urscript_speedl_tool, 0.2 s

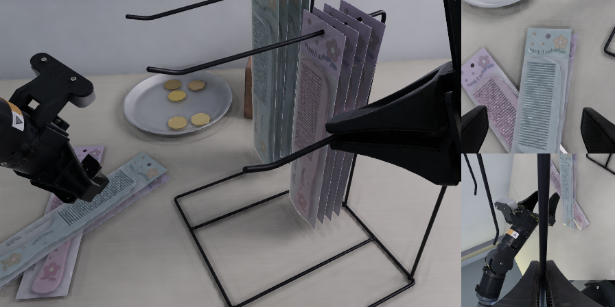R 72 167 191, -77 46 44, 27 86 -43, 4. L -206 351 349, 16 86 49, 77 20 -60, 73. Camera 450, -3 69 72, 100 4 0

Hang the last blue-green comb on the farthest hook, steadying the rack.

speedl(in_tool([0.000, 0.000, 0.000, 0.00, 0.00, 0.00]), a=5) # right
rq_move(255) # right
speedl(in_tool([-0.023, -0.004, 0.019, -0.20, -0.33, -0.06]), a=5) # left
rq_move(66) # left
